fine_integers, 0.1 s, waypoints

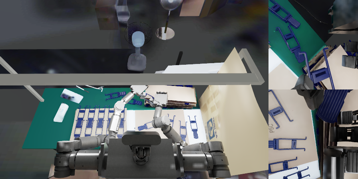R 493 -169 211, 4 -4 -100, -72 69 -6, 28, tips -58 -68 135, -68 -113 134, -35 -107 114, -6 -90 64. L 577 -28 251, 2 -1 -100, 97 -25 2, 75, tips -58 71 137, -72 152 129, -52 182 130, -11 105 33. Camera -133 18 1370, 55 2 -84, 1 -100 -1
49311,-16852,21068,-12270,28663,-825,2847,-5824,-6783,13522,-6790,-11286,13437,-3463,-10702,11430,-570,-8993,6363,57690,-2770,25076,24676,19057,113,7511,-5786,7082,13683,-7242,15248,12918,-5232,18220,12993,-1083,10495,3321

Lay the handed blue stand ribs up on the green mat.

49324,-17038,21049,-12348,28556,-760,2514,-5861,-6750,13558,-6803,-11311,13451,-3461,-10697,11423,-566,-9000,6390,57550,-3040,25053,24752,19077,254,7868,-5784,7103,13670,-7213,15188,12908,-5201,18159,12996,-1110,10498,3233
